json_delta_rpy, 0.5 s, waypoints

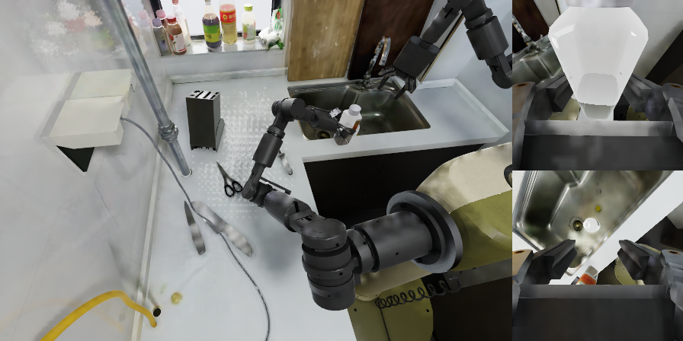R 523 -154 412, 15 4 -99, -83 -54 -14, 60. L 483 11 316, 0 -88 -47, -100 0 1, 59. Camera -79 558 1008, 54 -16 -82, -28 -96 0

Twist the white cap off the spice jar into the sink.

{"right": {"position": {"x": -43.0, "y": 8.6, "z": 29.1}, "rotation": {"roll": 1.1, "pitch": 5.4, "yaw": -30.4}, "grip": 0.79}, "left": {"position": {"x": -19.5, "y": -80.1, "z": -4.0}, "rotation": {"roll": -0.2, "pitch": -0.8, "yaw": 8.0}, "grip": 0.23}}
